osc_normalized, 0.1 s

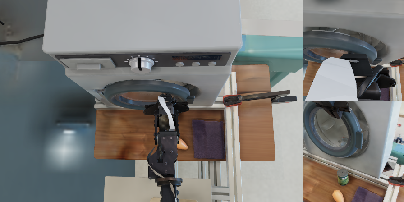R 306 33 294, 62 7 -78, 10 -99 -1, 4. Camera 168 -4 927, 21 11 -97, 4 -99 -10

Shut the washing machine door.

[-0.024, 0.013, 0.076, 0.028, -0.122, 0.016, -0.85]
